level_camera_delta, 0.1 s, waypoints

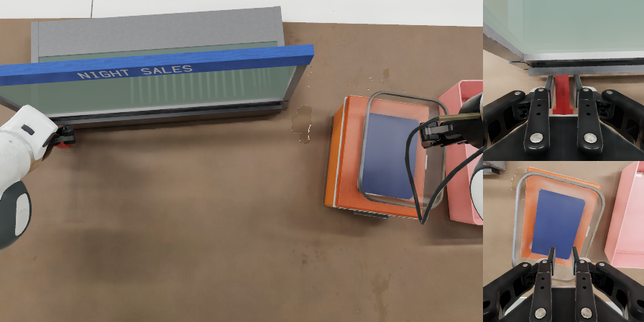R 330 581 123, 0 100 0, 100 0 7, 26. L -396 817 192, -3 90 43, 100 0 6, 26. Camera 877, 2 99 15, 100 -2 0

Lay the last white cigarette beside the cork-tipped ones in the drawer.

R500500500499500500501 L497514501496497500516
